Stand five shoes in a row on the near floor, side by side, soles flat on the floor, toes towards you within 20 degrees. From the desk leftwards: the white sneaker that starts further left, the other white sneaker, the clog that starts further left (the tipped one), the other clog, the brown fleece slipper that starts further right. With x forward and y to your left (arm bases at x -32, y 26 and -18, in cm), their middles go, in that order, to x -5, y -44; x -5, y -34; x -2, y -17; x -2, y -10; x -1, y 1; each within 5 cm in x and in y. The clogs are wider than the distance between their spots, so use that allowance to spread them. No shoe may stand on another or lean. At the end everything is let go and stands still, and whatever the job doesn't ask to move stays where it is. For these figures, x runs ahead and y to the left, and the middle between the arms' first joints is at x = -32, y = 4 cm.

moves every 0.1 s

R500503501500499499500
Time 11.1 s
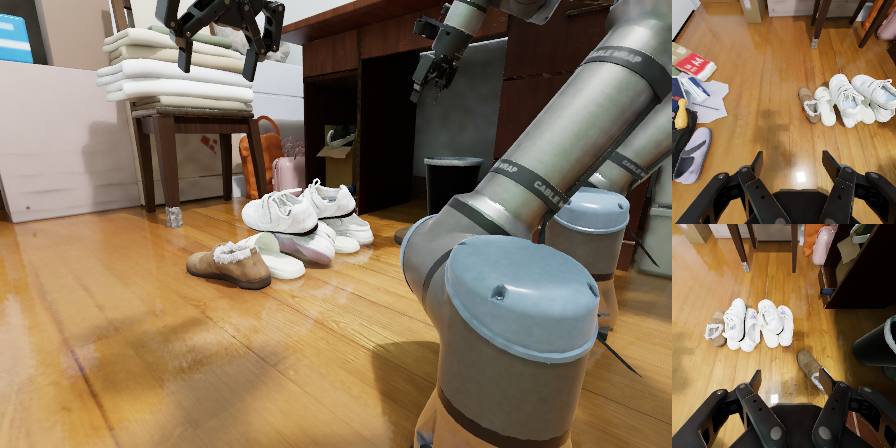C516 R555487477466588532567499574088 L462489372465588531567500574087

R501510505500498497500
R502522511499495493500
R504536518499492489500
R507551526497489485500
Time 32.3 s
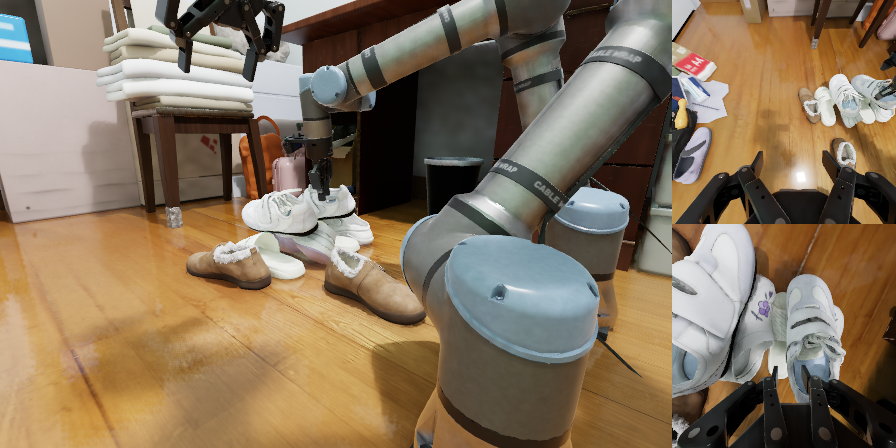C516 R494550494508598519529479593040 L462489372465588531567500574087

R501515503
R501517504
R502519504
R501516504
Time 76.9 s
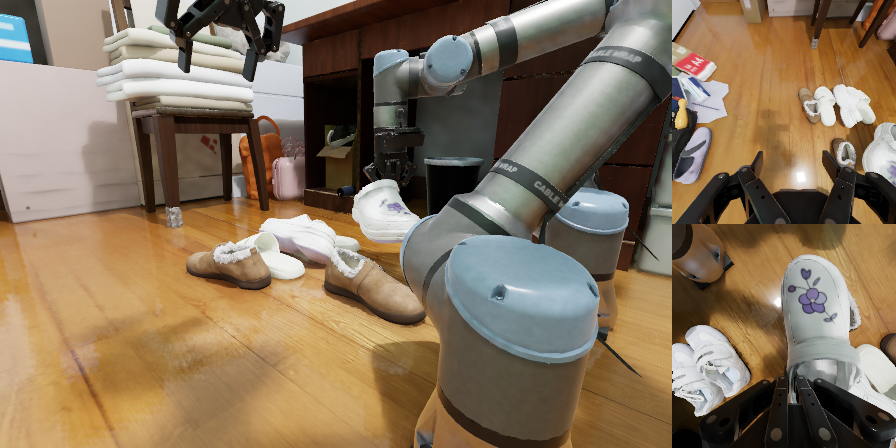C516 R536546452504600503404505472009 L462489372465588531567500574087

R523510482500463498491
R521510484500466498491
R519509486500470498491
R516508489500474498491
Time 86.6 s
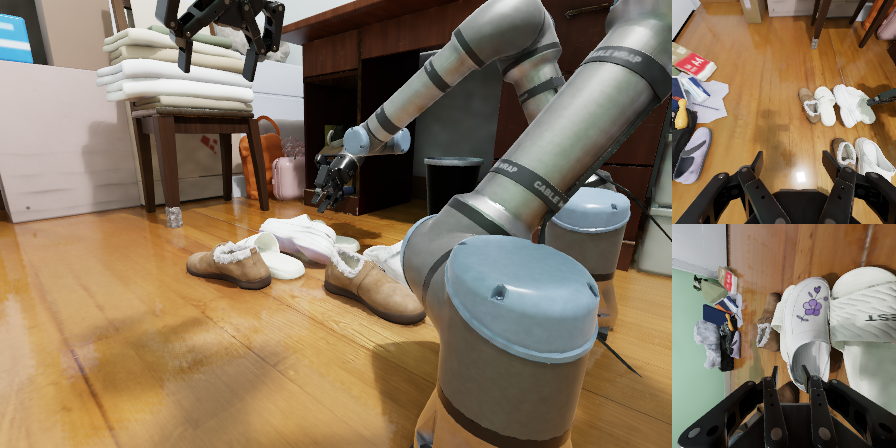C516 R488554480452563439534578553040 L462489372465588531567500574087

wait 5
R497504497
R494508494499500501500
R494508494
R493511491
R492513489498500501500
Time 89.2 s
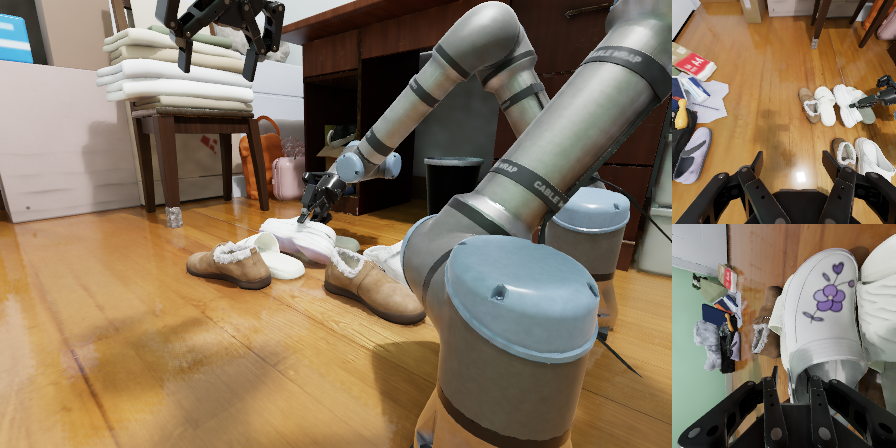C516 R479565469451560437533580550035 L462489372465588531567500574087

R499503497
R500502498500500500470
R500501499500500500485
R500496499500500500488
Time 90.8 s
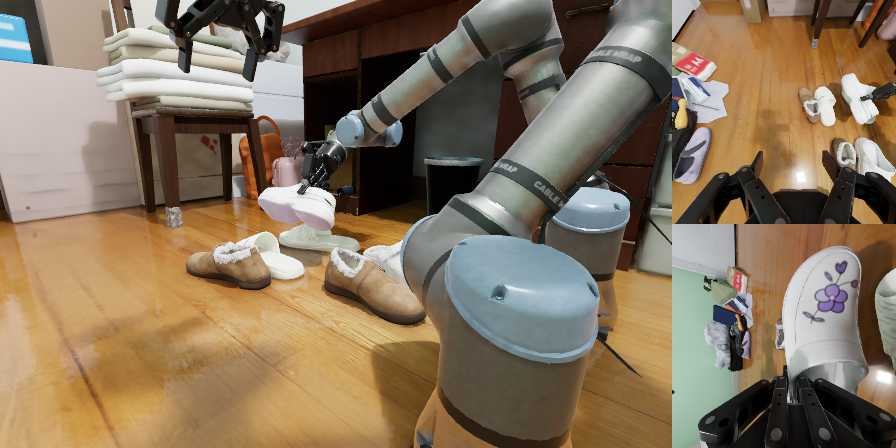C516 R479542468451560437533580550011 L462489372465588531567500574087

R500493501
R500495501
R500497501
hold
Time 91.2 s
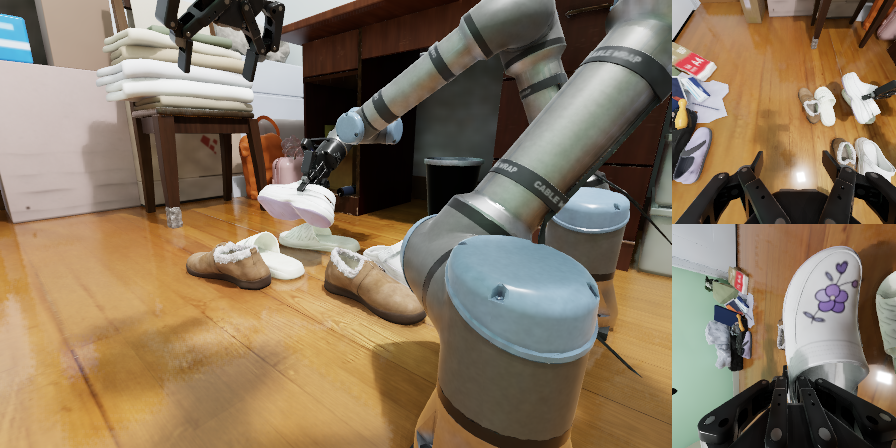C516 R479541468451560437533580550011 L462489372465588531567500574087

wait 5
R500502500
R500502499
R500502499
R500502499
hold
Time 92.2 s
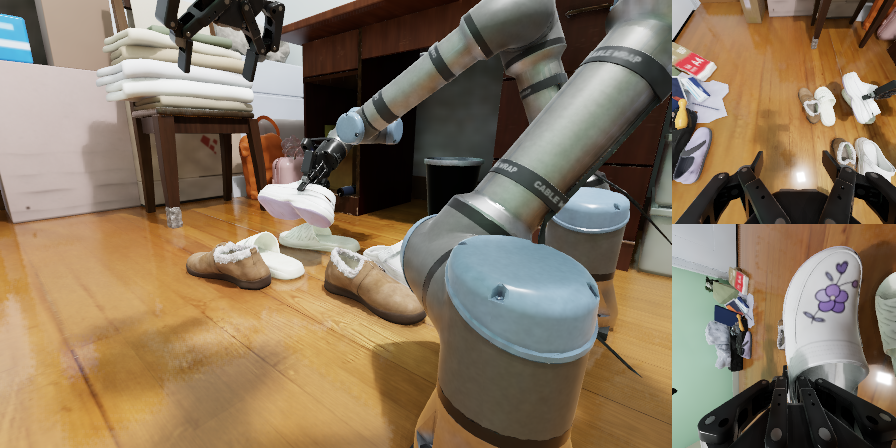C516 R479541468451560437532580550011 L462489372465588531567500574087

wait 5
R502500500502499501490
R503500499504498502490
R506500499506496503490
R508498498509493504490
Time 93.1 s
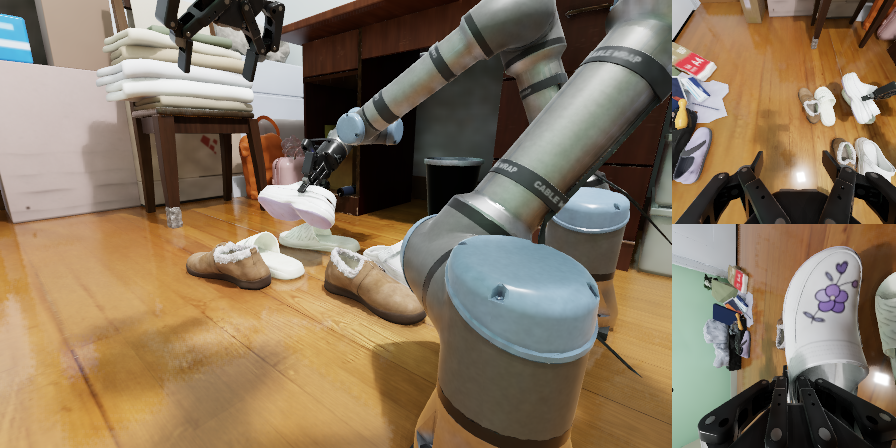C516 R479541468451561437531579553011 L462489372465588531567500574087

R511497497511491506490
R514498496513488507490
R517498495515486508490
R520498494517484509490
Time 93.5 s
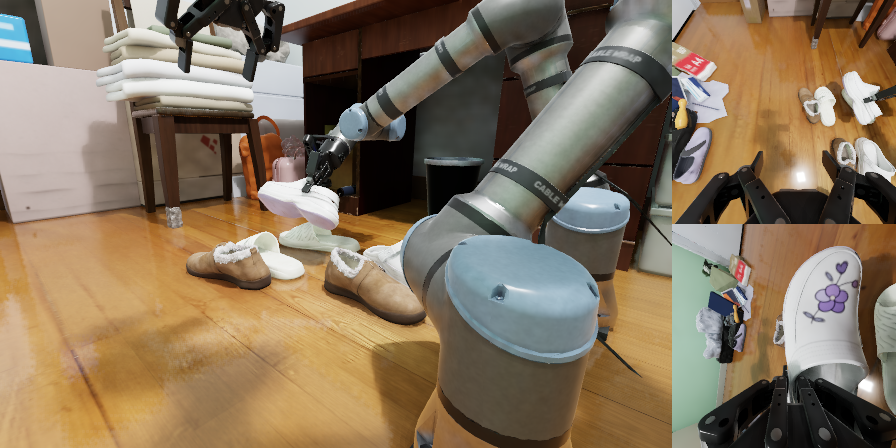C516 R482541467453564439522575563011 L462489372465588531567500574087

R522498494519482510490
R525498494521480511490
R527498494522477511490
R530498494524475512490
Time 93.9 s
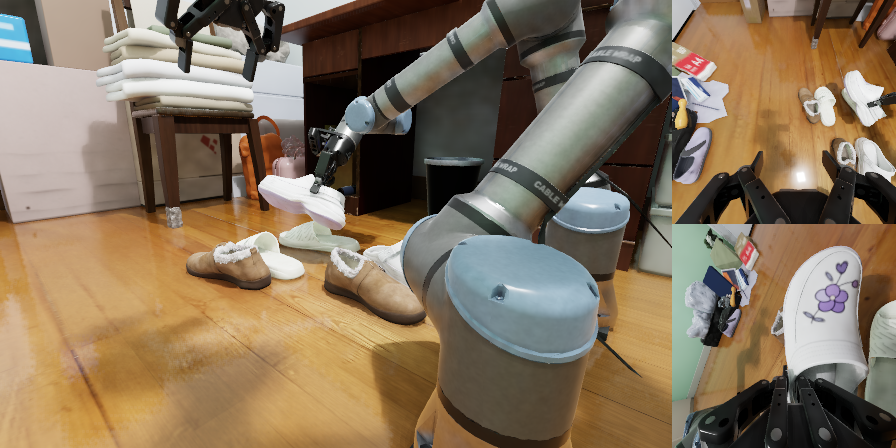C516 R488541465457570443504564577011 L462489372465588531567500574087

R532499494525473512490
R535499494525470512490
R537499494526468512490
R539499495526466512490
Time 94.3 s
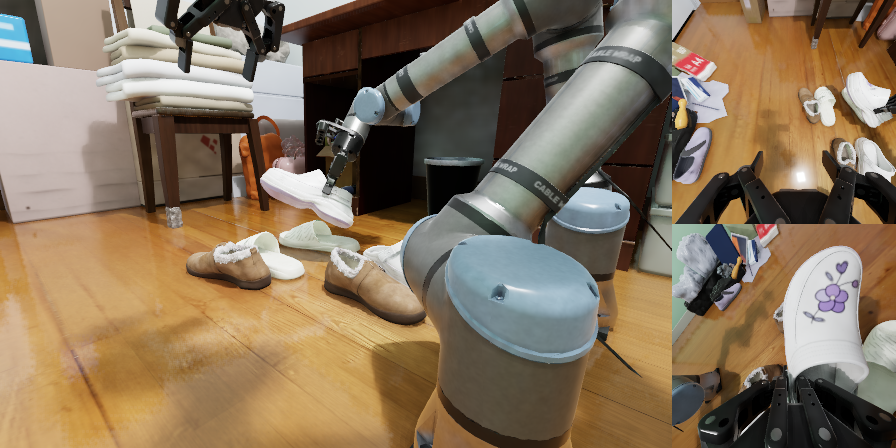C516 R495541464462577448482549585011 L462489372465588531567500574087

R541499495527464512490
R543500496527463511490
R545500497527461511490
R547500497526460510490
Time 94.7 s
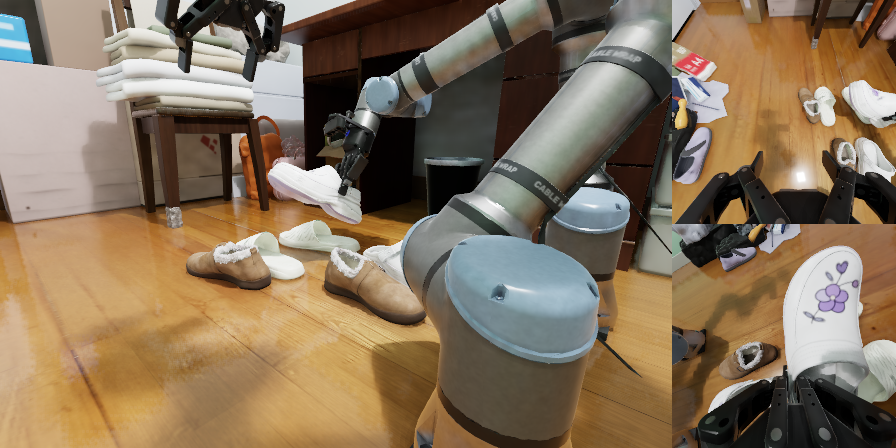C516 R506541463469585457449523583011 L462489372465588531567500574087

R548500498526458509490
R549500499525457508490
R550500500524456507490
R550500501524455506490
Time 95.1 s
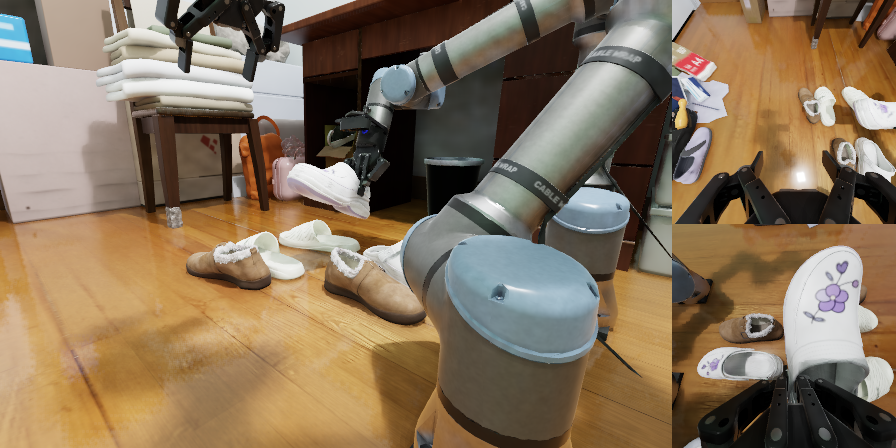C516 R518542462477591466422503562011 L462489372465588531567500574087

R550500502523455505490
R550500503522454504490
R550500504521454503490
R550500504519455502490
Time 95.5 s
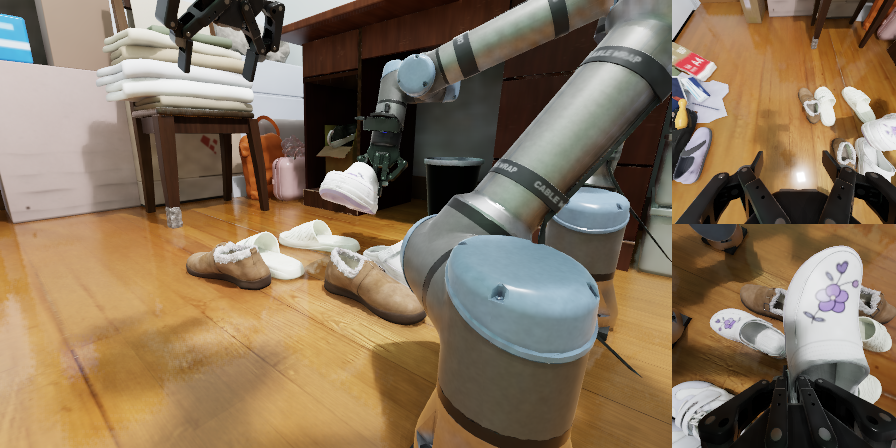C516 R529542463484596476404491528011 L462489372465588531567500574087

R549500505518455501490
R548500506517456499490
R547500506516457498490
R545500507515458498490
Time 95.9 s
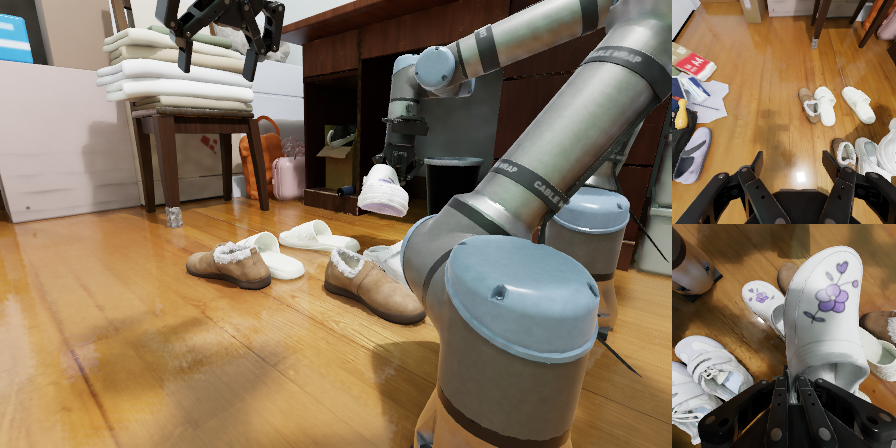C516 R541542464491599486401490490011 L462489372465588531567500574087

R543500507514460497490
R541500507513461497490
R539500507512463496490
R537499507511465495490
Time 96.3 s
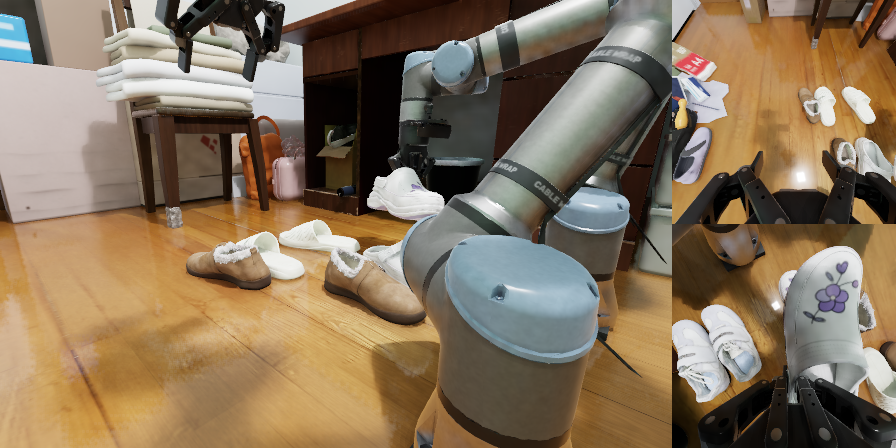C516 R551542466497600495409495458011 L462489372465588531567500574087

R534499507510468495490
R531499507509471495490
R528499506507474495490
R525499506506476496490
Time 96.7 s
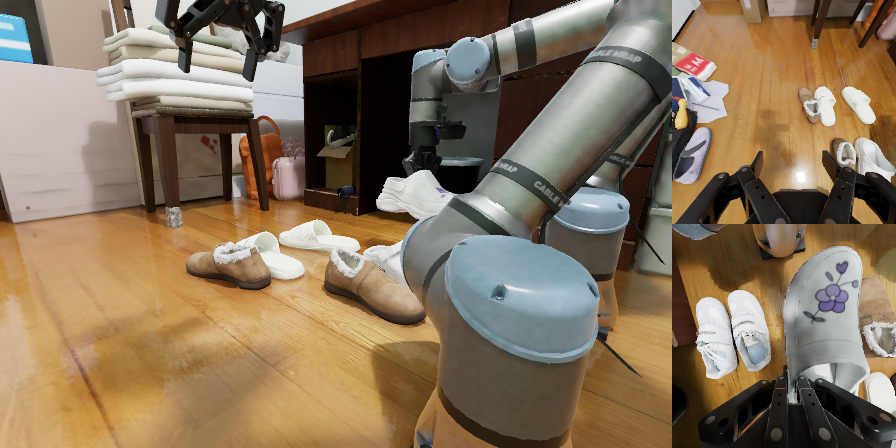C516 R558542468501600502423503437011 L462489372465588531567500574087

R521500505505480496490
R518500504504483496490
R514500503504487497490
R510499503503490498490
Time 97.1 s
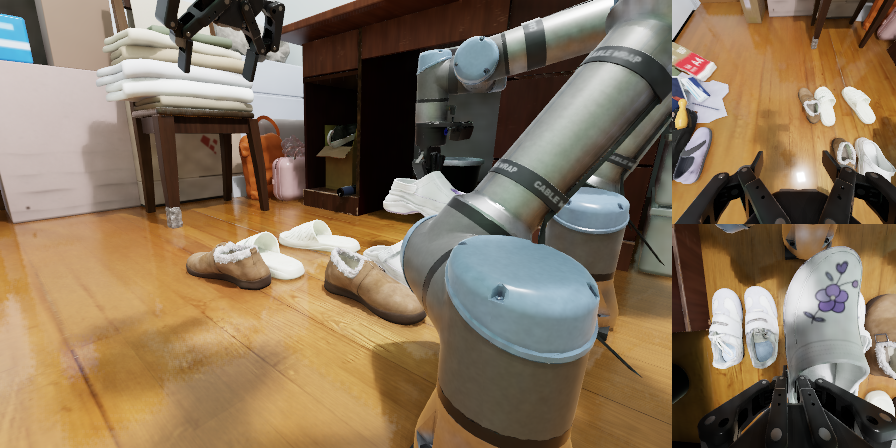C516 R563542469504600506433507426011 L462489372465588531567500574087

R507499502502494499490
R504499501501496499490
R502499501
hold
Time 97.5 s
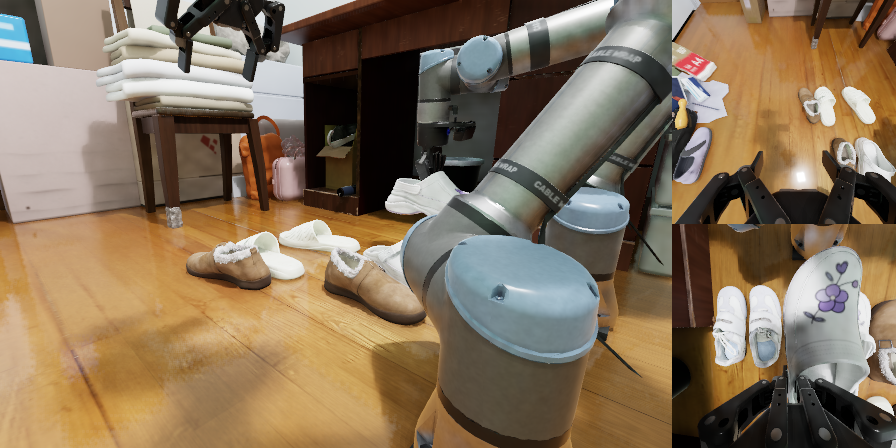C516 R564542469505600508436509423011 L462489372465588531567500574087

hold
hold
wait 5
R501507500
R501513500500501500490
